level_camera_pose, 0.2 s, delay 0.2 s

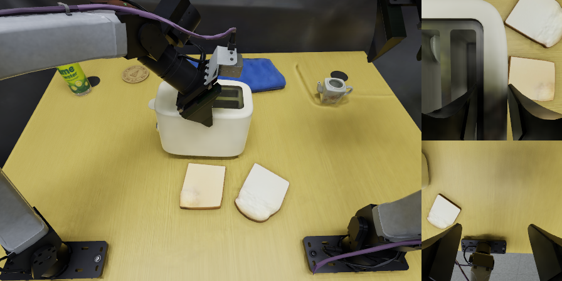R 330 241 363, -4 90 44, 100 2 6, 87. L -3 393 351, 69 72 -5, -3 -5 -100, 36. Camera 557, 0 82 58, 100 0 0
R583560341496590544600502506087 L499598338569572495497495400036

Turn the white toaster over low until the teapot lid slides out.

L501598340573568500496505400000
